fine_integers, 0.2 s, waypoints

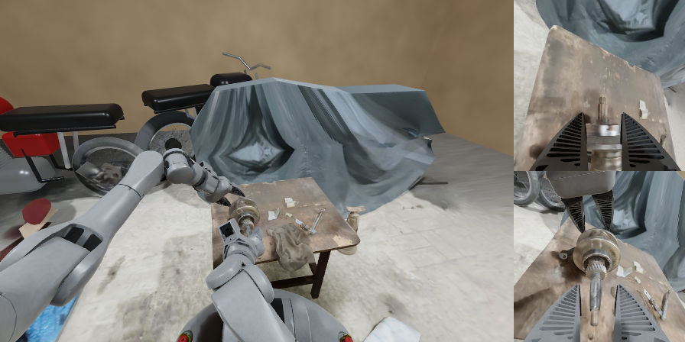R 382 52 79, 85 -7 -52, 21 -87 45, 61. L 555 116 99, 52 -40 -75, 19 -80 56, 61. Base. Camera -127 26 628, 87 0 -50, 1 -100 0
38240,5164,7859,24254,5951,13377,6119,55491,11637,9896,24898,4634,6322,6097,0,0,0

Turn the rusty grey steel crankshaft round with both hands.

39166,5067,6951,24231,5939,13366,6203,57441,10867,7860,24922,4696,6439,6226,-3,0,1
